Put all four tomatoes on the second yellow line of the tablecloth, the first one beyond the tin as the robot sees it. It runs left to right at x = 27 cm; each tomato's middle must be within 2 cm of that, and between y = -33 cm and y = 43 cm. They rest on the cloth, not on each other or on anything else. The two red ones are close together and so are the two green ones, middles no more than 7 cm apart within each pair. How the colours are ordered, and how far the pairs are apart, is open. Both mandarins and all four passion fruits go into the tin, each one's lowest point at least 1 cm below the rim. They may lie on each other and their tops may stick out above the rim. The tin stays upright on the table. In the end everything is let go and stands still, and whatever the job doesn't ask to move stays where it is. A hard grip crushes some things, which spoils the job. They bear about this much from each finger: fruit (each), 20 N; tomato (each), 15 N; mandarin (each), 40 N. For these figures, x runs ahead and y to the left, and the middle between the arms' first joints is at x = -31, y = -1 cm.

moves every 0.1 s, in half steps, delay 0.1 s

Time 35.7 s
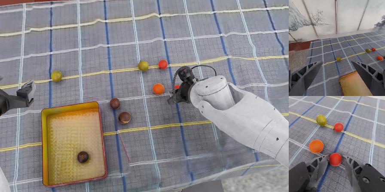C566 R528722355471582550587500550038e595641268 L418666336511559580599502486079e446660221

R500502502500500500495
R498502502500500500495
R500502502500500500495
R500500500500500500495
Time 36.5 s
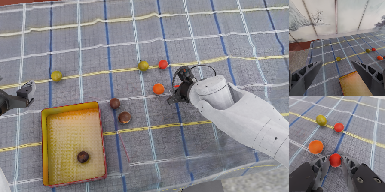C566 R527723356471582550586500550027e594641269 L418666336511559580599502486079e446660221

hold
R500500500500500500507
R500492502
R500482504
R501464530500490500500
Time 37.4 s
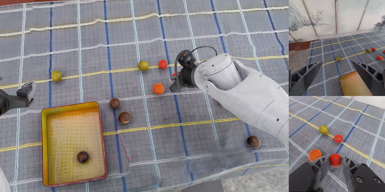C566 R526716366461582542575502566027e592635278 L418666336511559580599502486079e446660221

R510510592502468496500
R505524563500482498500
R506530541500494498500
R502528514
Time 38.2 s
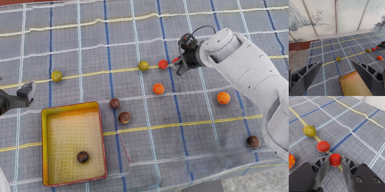C566 R528722382454582534561500580027e574630293 L418666336511559580599502486079e446660221

hold
hold
R500492498500500500533
R502484498500500500533
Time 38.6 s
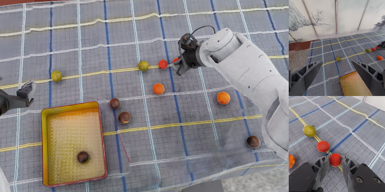C566 R528722382454582534560500580032e575630293 L418666336511559580599502486079e446660221

R520466482500500500522
R538452466
R567458439496500496500
R583470420495500491500
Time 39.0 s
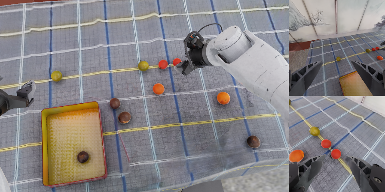C566 R533715377455583534561500580059e587627289 L418666336511559580599502486079e446660221

R594486412493500489500
R594494412491500489500
R594498412491500491500
R594500412491500491500
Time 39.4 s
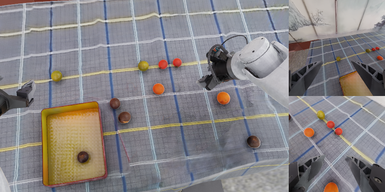C566 R551712360461587530561500580059e606622277 L418666336511559580599502486079e446660221

R583502422493500491500
R569502435495500493500
R545502455
R531504469
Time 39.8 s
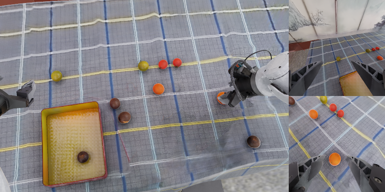C566 R567711347466590526561500580059e616615268 L418666336511559580599502486079e446660221

R512502483
R505502492
R498502496
R498502496
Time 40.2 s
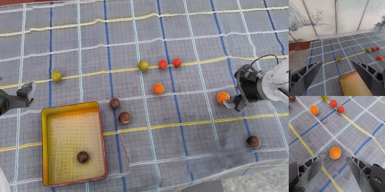C566 R569712344466590526561500580059e618613266 L418666336511559580599502486079e446660221

R498502496
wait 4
R498506502500500498495
R494512503500500498495
R487532509498500500494
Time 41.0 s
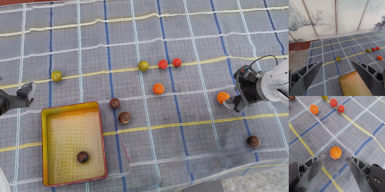C566 R569712344466591526561500580057e617614266 L418666336511559580599502486079e446660221

R485548512498500500494
R483544512500500500494
R487536511500500500494
R495524506500500500494
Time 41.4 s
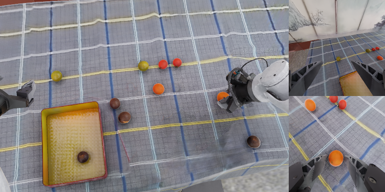C566 R566720347466591526560500580049e614618269 L418666336511559580599502486079e446660221

R496516504500500500494
R500508502500500500494
R500506500498500500494
R502504498498500498494
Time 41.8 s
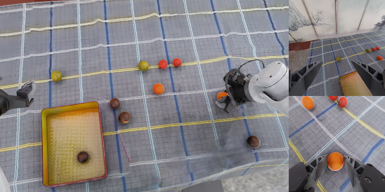C566 R565722347466590526560500580041e612620270 L418666336511559580599502486079e446660221

R502502500500500498494
R500500502500500500494
R500500502500500500494
R502500502500500500494
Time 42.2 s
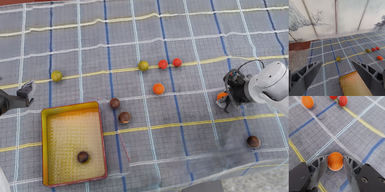C566 R565723347466591525560500580035e612621270 L418666336511559580599502486079e446660221

R500500502500500500494
R500500500500500500495
R500500500500500500507
hold
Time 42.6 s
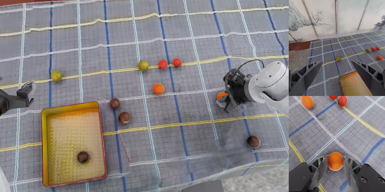C566 R565723347466591525560500580034e612621270 L418666336511559580599502486079e446660221

R500490500
R500478500
R484444498
R470414499
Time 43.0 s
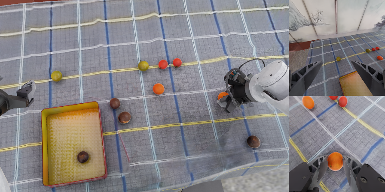C566 R565720346467591525561500580034e613619270 L418666336511559580599502486079e446660221

R428406494
R397416489
R365442479
R357462479
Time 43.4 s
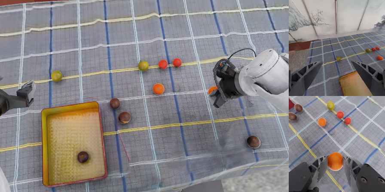C566 R551705344468591525562500579034e614617270 L418666336511559580599502486079e446660221

R352482474
R352492472
R352498470
R352498470
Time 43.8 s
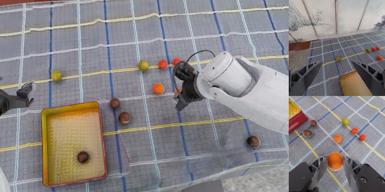C566 R524702340468591526561499579034e603627276 L418666336511559580599502486079e446660221

R352498470
R358498475
R358496477
R358496475
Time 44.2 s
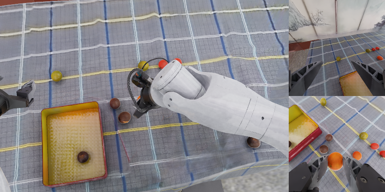C566 R495702335467591526561500579034e585635283 L418666336511559580599502486079e446660221

R358498475
R358500473
R360514473e377496519
R362528473e376484515
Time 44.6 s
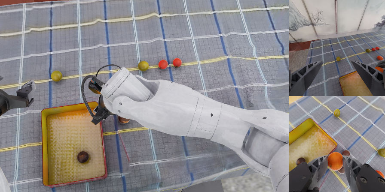C566 R467702330466591525561500579034e562639288 L418666336511559580599502486079e446660221

R393556484
R413578485
R457580491
R481564494
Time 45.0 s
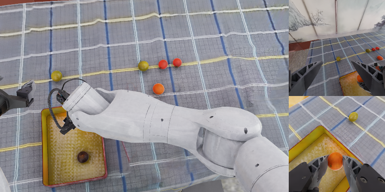C566 R446714326465590525560501580034e542637288 L418666336511559580599502486079e446660221

R498542500e478490500
R500526496e487490505
R500508504
hold
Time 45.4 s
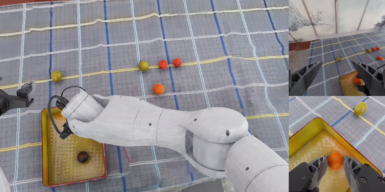C566 R445721326466591525560500580034e536636287 L418666336511559580599502486079e446660221

hold
hold
hold
R500492500500500500523
R500482500500500500523
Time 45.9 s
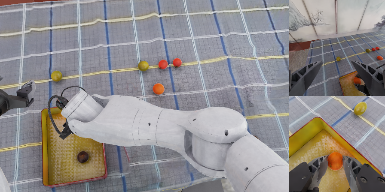C566 R445721326467591525560500580038e536635287 L418666336511559580599502486079e446660221

R500450500500500500514
R502424502
R503420506
R511432509e531476528
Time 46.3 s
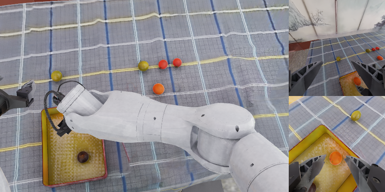C566 R446711326467591525560499580056e540634290 L418666336511559580599502486079e446660221

R544462519e553474532
R573484534
R606500544
R618500545
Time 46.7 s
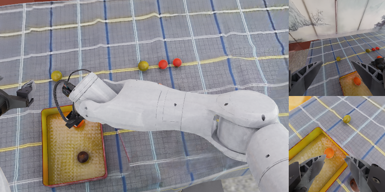C566 R455705330466591525560500580056e551631294 L418666336511559580599502486079e446660221

R614500544
R599500537e581460517
R564514523e547466513
R542530519
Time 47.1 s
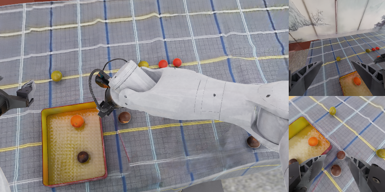C566 R475706337466591525561501580056e568626297 L418666336511559580599502486079e446660221

R519536506
R512536503
R504522498
R502510496
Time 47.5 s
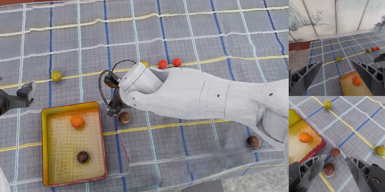C566 R479711339466591526560500580056e569625297 L418666336511559580599502486079e446660221

hold
hold
R498508500500500500495
R494514501500500500495
R485532506500500500495
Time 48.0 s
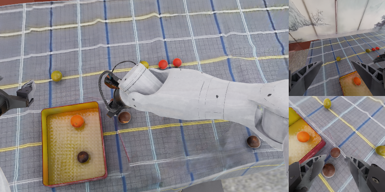C566 R479712340466591526560500580053e568626297 L418666336511559580599502486079e446660221

R481548510500500500495
R485548508498500500495
R489540507498502498495
R493524505500502498495
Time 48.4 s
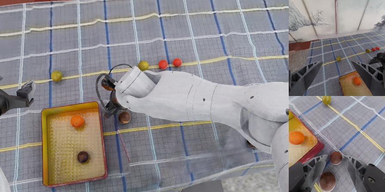C566 R475720342466591526561500580047e562628297 L418666336511559580599502486079e446660221

R494516499500500500495
R498508500500500500495
R500506498500500500495
R500502498500500500495
